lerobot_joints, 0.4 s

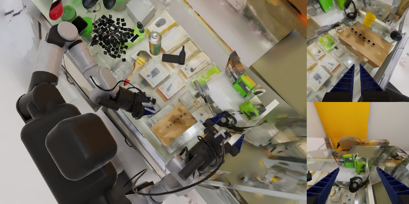R joints -25 -14 -10 -130 -16 71 -88, 538 -227 286, 96 13 -24, 13 -99 1, 103. L joints -58 64 -79 -137 15 49 21, 330 19 88, 50 -56 -66, -69 -72 9, 16. Camera 213 -160 1379, 11 16 -98, 83 -56 0
{"right_j1.pos": -24.9, "right_j2.pos": -13.9, "right_j3.pos": -9.7, "right_j4.pos": -130.4, "right_j5.pos": -16.1, "right_j6.pos": 71.3, "right_j7.pos": -88.2, "right_grip.pos": 100, "left_j1.pos": -57.8, "left_j2.pos": 63.9, "left_j3.pos": -78.8, "left_j4.pos": -137.3, "left_j5.pos": 15.3, "left_j6.pos": 49.5, "left_j7.pos": 21.3, "left_grip.pos": 16}

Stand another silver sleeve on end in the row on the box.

{"right_j1.pos": -24.9, "right_j2.pos": -13.9, "right_j3.pos": -9.7, "right_j4.pos": -130.4, "right_j5.pos": -16.1, "right_j6.pos": 71.3, "right_j7.pos": -88.2, "right_grip.pos": 100, "left_j1.pos": -65.1, "left_j2.pos": 65.3, "left_j3.pos": -80.6, "left_j4.pos": -135.2, "left_j5.pos": 30.2, "left_j6.pos": 50.7, "left_j7.pos": 25.4, "left_grip.pos": 15}
